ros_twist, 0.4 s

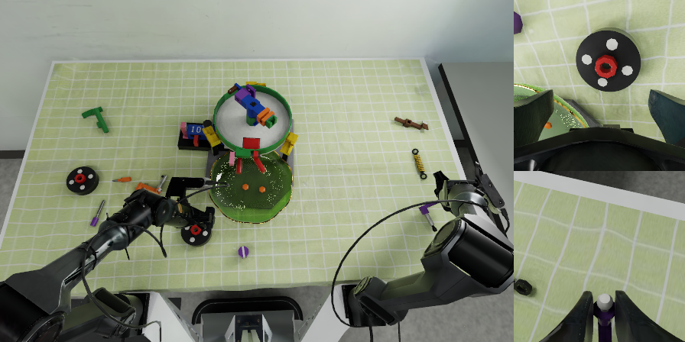R 256 -574 69, 23 -46 -86, -95 -31 -8, 14. L 214 135 81, 14 -22 -97, 14 97 -20, 101. Camera -3 1 868, 41 -4 -91, -4 -100 3

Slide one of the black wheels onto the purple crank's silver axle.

right_twist: {linear: {x: 0.000, y: 0.000, z: 0.000}, angular: {x: 0.00, y: 0.00, z: 0.00}}
right_gripper: {position: 0.000}
left_twist: {linear: {x: -0.024, y: -0.003, z: -0.040}, angular: {x: 0.25, y: 0.21, z: 0.05}}
left_gripper: {position: 0.102}
